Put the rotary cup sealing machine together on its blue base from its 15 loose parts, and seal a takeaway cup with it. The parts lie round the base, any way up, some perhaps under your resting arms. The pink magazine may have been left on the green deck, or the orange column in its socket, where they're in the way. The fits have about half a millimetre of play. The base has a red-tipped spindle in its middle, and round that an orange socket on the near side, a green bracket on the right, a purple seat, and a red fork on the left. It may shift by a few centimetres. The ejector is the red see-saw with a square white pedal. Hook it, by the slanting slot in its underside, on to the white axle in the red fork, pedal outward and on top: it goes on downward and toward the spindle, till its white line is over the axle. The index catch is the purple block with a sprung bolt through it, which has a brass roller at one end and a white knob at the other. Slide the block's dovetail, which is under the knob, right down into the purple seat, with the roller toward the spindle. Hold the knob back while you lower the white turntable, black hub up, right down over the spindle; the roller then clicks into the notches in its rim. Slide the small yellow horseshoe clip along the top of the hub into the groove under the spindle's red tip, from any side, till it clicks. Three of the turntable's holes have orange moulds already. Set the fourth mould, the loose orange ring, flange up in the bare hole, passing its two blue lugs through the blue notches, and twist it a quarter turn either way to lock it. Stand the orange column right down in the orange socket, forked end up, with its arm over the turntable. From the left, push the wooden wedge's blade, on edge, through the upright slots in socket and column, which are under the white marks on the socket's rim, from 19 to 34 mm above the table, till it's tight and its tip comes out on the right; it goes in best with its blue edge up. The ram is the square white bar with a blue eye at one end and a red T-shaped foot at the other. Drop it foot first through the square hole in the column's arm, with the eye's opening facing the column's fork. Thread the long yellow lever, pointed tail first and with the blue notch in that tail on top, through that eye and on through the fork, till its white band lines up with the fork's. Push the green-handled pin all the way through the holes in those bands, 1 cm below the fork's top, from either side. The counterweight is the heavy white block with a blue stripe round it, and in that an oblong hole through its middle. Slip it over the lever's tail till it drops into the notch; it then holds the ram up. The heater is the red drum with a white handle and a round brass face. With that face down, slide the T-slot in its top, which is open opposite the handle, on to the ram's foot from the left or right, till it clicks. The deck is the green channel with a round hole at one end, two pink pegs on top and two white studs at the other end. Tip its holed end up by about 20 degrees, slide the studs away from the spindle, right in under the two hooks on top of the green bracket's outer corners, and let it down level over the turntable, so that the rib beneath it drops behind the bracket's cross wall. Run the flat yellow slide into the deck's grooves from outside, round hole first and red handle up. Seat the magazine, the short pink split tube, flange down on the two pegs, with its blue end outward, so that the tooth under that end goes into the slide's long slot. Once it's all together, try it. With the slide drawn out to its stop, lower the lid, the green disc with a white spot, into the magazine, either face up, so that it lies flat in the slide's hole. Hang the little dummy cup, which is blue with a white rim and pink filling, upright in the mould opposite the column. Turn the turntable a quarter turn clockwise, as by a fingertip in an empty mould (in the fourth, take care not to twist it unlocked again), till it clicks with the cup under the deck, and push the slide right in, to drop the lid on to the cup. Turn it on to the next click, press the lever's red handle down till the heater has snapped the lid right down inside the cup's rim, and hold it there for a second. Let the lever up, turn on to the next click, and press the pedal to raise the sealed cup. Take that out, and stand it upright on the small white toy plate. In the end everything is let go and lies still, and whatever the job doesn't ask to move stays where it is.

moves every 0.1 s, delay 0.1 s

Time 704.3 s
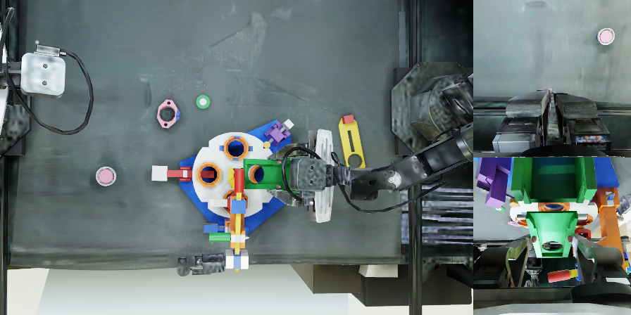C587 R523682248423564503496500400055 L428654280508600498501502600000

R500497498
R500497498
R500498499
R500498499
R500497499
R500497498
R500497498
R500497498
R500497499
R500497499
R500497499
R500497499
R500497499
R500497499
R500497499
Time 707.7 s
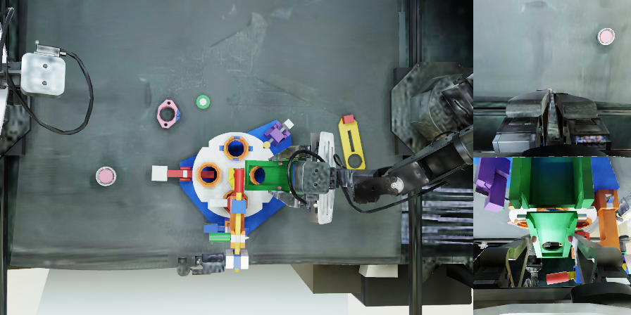C587 R524684248421561504495501400055 L428654280508600498501502600000

R500510501
R501509500
R501508499500500499490
R502506497499500499490
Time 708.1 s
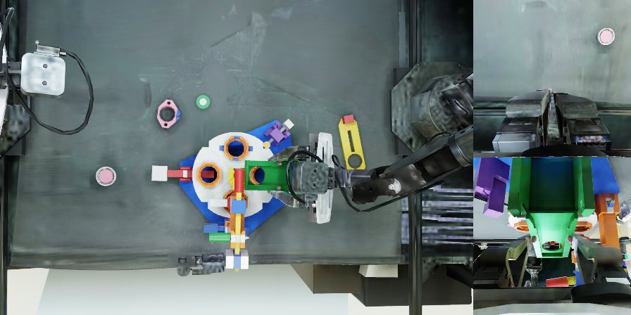C587 R524685248421561504495501400055 L428654280508600498501502600000

R502505496498500499490
R503503498
R505504500
R505504499
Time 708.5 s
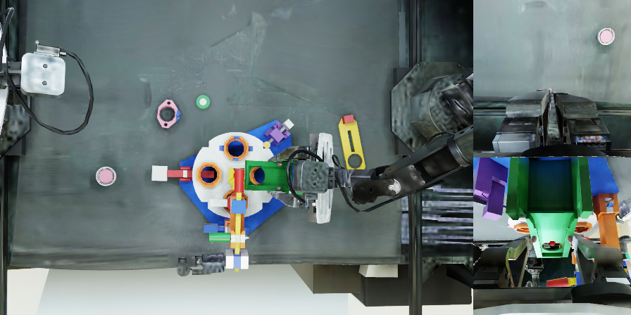C587 R524686248421561504494499400055 L428654280508600498501502600000

R503503499
R502503498
R502503498
R502502498
R502502498
R502503498
R502503498
R502503498
R502502498
R502503498
R502503498
R502502498
R504502498
R507502499
R509503499
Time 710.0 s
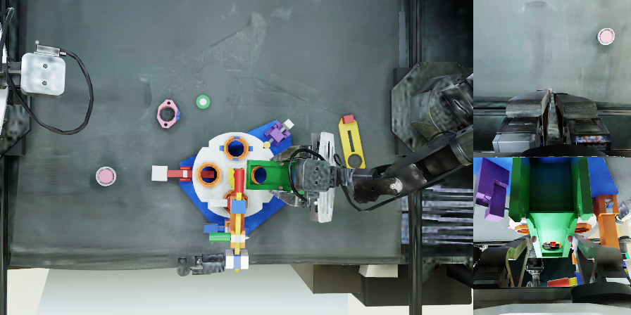C587 R525686248421562504495499400055 L428654280508600498501502600000

R510503498500498499490
R509502498
R509502498
R506502499
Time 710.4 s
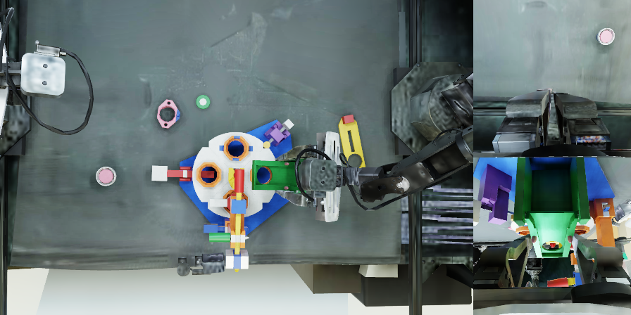C587 R528686248421562503496499400055 L428654280508600498501502600000

R505502499
R504501498
R503501498
R503502498
R503502498
R503502498
R503502498
R503502498
R503502498
R503502498
R502501498
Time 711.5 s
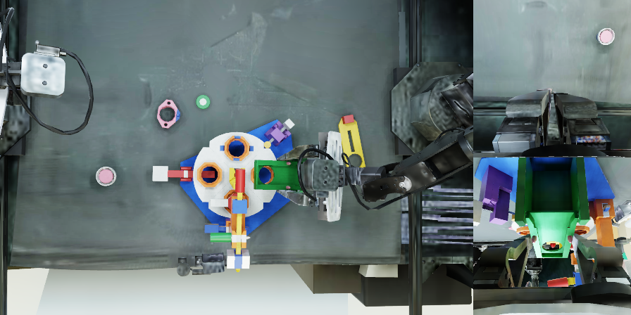C587 R529686248421562503496499400055 L428654280508600498501502600000

R502501499
R502501499
R502501499
hold
R501501498
R501501498
hold
R501501498
R500501498
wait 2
R500502499499500496490
R499503499499499492490
R497504500499500489490
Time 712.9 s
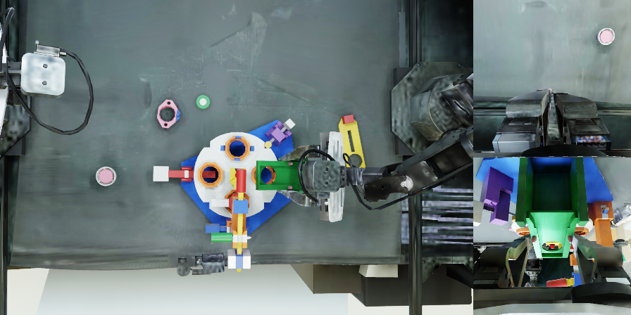C587 R530686248423564502497500400055 L428654280508600498501502600000

R496504500498501489490
R496505501498502489490
R496504500499502489490
R497506501499502488490
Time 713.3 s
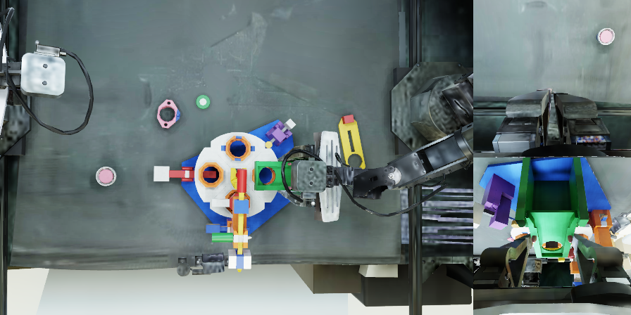C587 R529688248432574501498500400055 L428654280508600498501502600000

R497505501498502487490
R497506501498502486490
R497507501499502485490
R497505501499502489490
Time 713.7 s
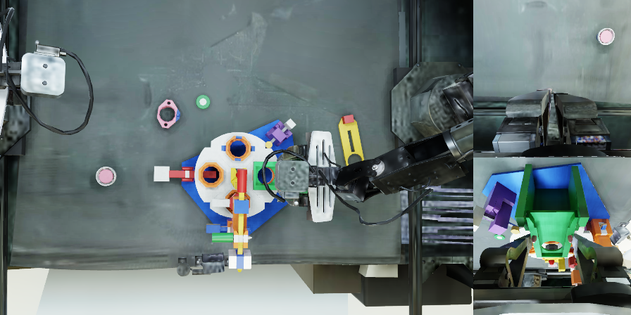C587 R529690248445583501498500400055 L428654280508600498501502600000

R497502501499502495490
R497501501
R497501501
R497501501
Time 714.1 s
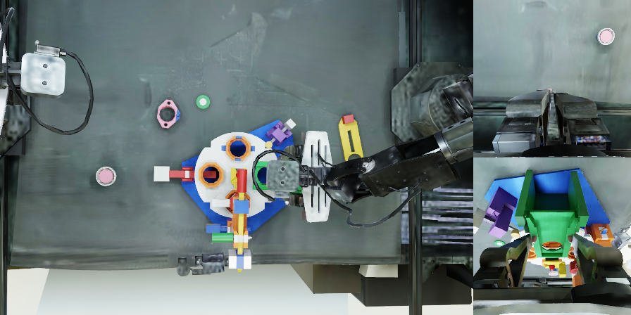C587 R529691248450587501498500400055 L428654280508600498501502600000

R497501501
R497501501
R497501501
R496500501
R497500501
R497500501
R497500501
R497500501
R497500501499501500514
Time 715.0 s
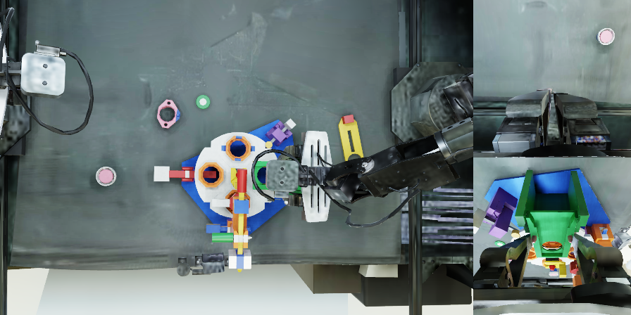C587 R529691248451587502497500400055 L428654280508600498501502600000

R497500501499501500509
R497500500499501500508
R498499502
R497498502
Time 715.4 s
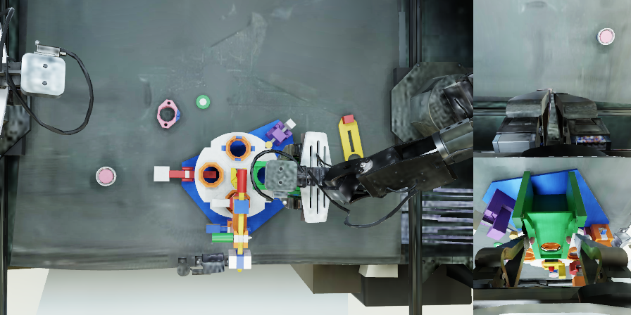C587 R529691247451587501496499400062 L428654280508600498501502600000

R498499503
R498499503
R498499502
R498499503
R498499503
R498499503
R498499503
R498499503
R498499502
R498499502
R498499502
R498499502
R498498502
R498499502
R498499502
R498499502
R498498502
R498499502
R499498501
R499498501
R499498501
R506486501
R514473501
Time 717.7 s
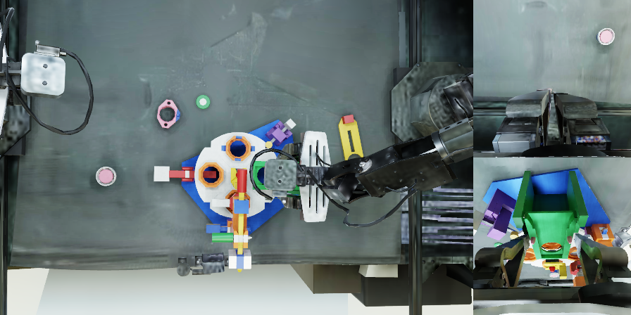C587 R529691248451587501496499400062 L428654280508600498501502600000

R518465500
R520465497501498501500
R516473499
R512481502502498500500
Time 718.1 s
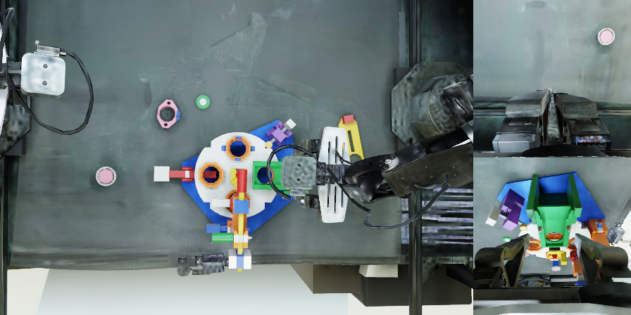C587 R535682248451587502495500400062 L428654280508600498501502600000

R513495512503498496500
R515504521505498493500
R519511530505498490489
R522516535506498488489
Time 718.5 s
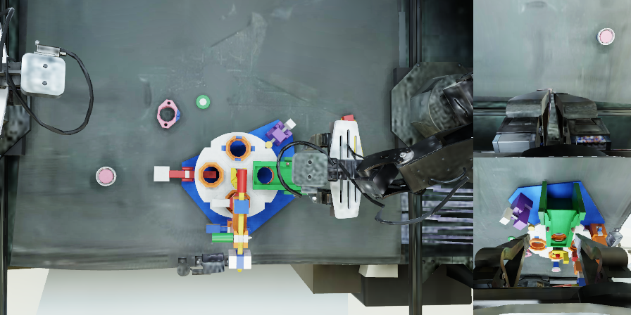C587 R540680254457590504500505400059 L428654280508600498501502600000

R522516532505498489494
R525517529504498488492
R529517529503497487492
R530517528502497486495
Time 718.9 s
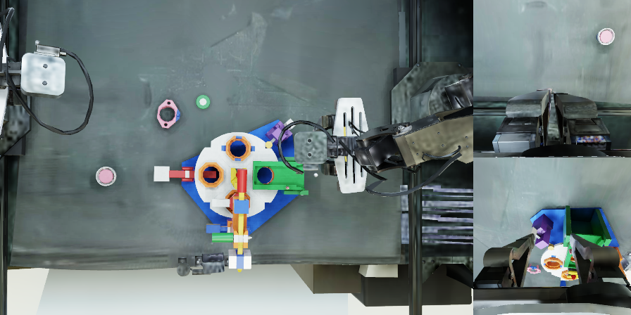C587 R548685264469595508505510401046 L428654280508600498501502600000

R532516526500497486491
R535517523499496486492
R534516520499497487495
R531515516498497488492
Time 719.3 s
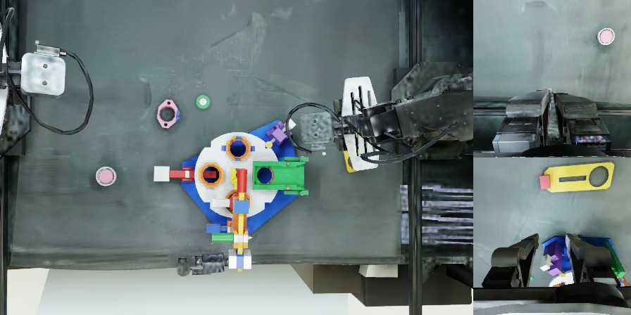C587 R557689272482598507510508401038 L428654280508600498501502600000

R528514512497497489492
R525513509497497491495
R521512507498498492500
R516509505498499494500
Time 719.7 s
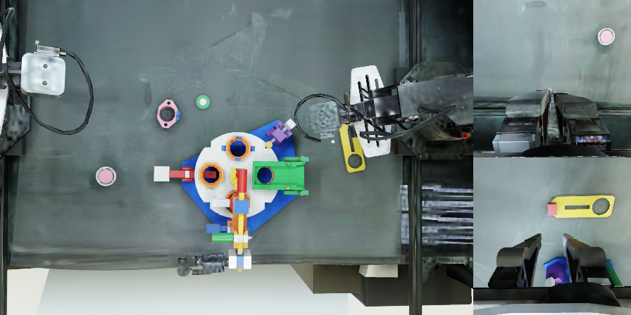C587 R564693276492600503515504401030 L428654280508600498501502600000

R511510503499499496500
R508510501499500497500
R507511501
R508513501499499497500
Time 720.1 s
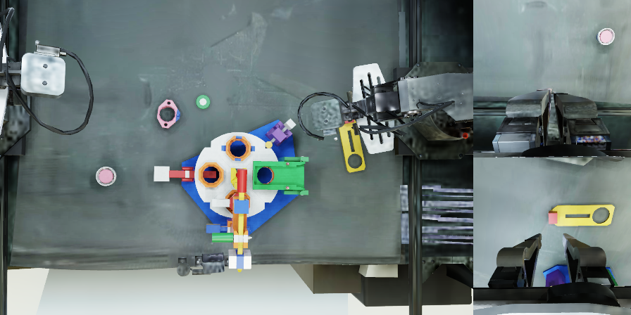C587 R567695276495600502516502401030 L428654280508600498501502600000

R507513501
R507512501
R506509500
R506507501
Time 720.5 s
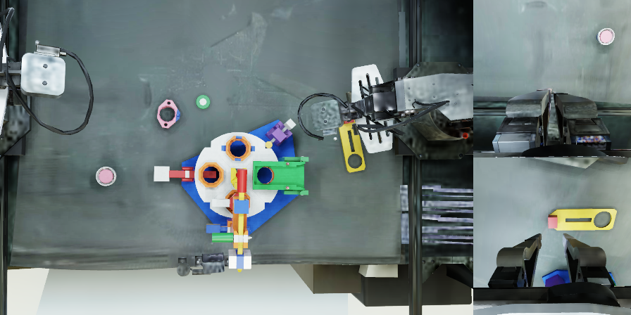C587 R568698277496600501517502401030 L428654280508600498501502600000

R505505501
R504504500
R505504500
R505504500
R505504500
R505504500
R505504500
R505504500
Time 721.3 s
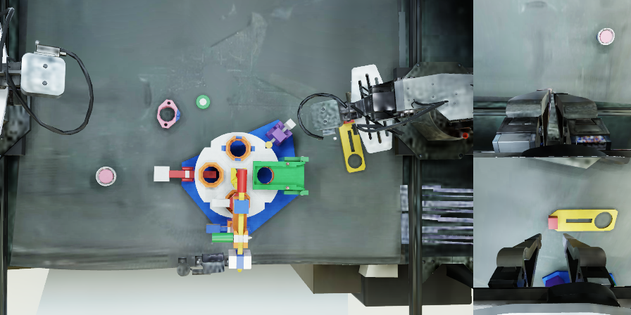C587 R568699277496600501517502401030 L428654280508600498501502600000

R504503500
R502501500
R502501500
R502501500
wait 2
R502501500
R501508500
R501515500
